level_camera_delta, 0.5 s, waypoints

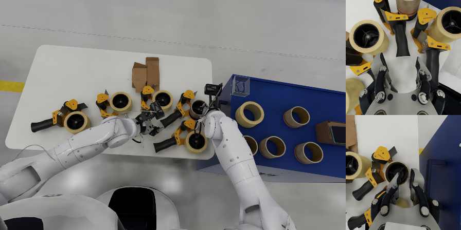R 228 808 341, 4 75 66, 100 2 -8, 25. L 4 840 264, 67 65 36, 47 0 -88, 68. Camera 934, 7 94 34, 100 -8 0

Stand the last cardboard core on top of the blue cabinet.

R511504501502505500499 L514503509502501501501
